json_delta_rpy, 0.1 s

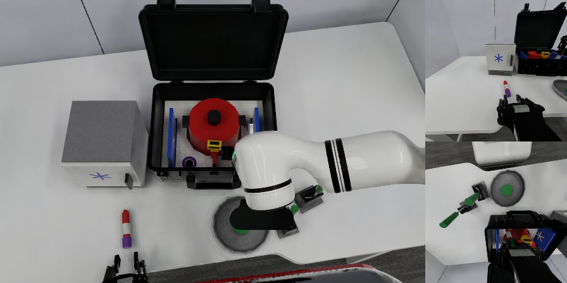R 402 -68 131, 49 -5 -87, 10 99 0, 18. L 221 189 37, 86 3 -50, 5 -100 1, 34. Camera 107 26 827, 42 -5 -91, -11 -99 0

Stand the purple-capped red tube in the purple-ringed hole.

{"right": {"position": {"x": -0.6, "y": 0.8, "z": -0.6}, "grip": 0.00}, "left": {"position": {"x": 3.0, "y": -0.5, "z": -1.3}, "grip": 0.55}}
